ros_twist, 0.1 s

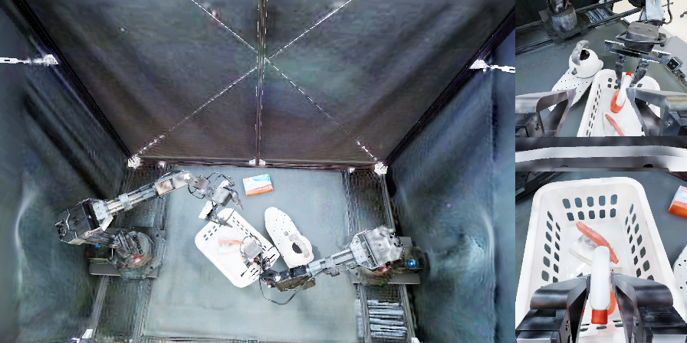R -19 26 139, 51 49 -70, 68 -73 -2, 19. L 80 72 287, -38 -70 -61, -88 48 0, 62. Camera -235 6 1261, 45 -1 -89, 3 -100 2

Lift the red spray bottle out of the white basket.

right_twist: {linear: {x: 0.002, y: 0.003, z: 0.051}, angular: {x: 0.07, y: 0.05, z: -0.02}}
right_gripper: {position: 0.000}
left_twist: {linear: {x: 0.000, y: 0.000, z: 0.000}, angular: {x: 0.00, y: 0.00, z: 0.00}}
left_gripper: {position: 0.062}
